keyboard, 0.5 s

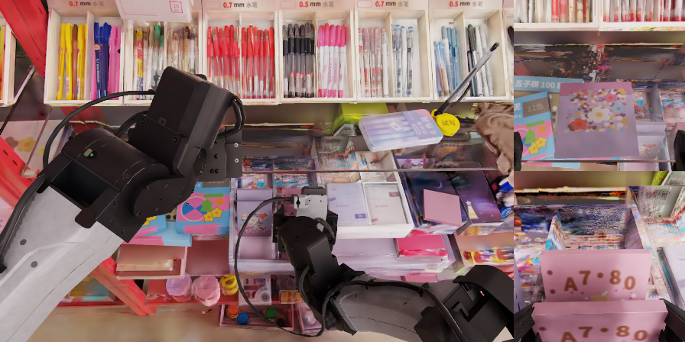R 98 626 342, 1 41 91, 100 -2 -1, 74. L -90 399 327, -3 66 75, 100 1 4, 97. Camera 712, 1 82 58, 100 -1 0

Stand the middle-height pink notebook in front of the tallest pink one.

R> x7
